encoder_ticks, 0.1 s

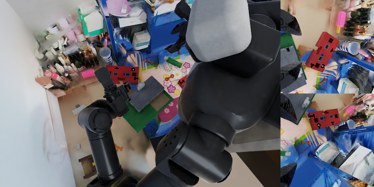R joints 28 -47 -25 -159 -123 63 -77, 269 -227 262, 57 8 -81, 17 -98 3, 92. L joints -20 44 -22 -127 113 72 56, 361 82 207, 36 -45 -82, -56 -81 20, 63. Camera 111 304 1000, 17 -30 -94, -86 -51 0
2366,1516,1765,239,652,2770,1168,92,1821,2543,1796,603,3332,2872,2687,63

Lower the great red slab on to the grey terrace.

2366,1516,1765,239,652,2770,1168,92,1669,2433,1599,738,3342,2862,2807,64
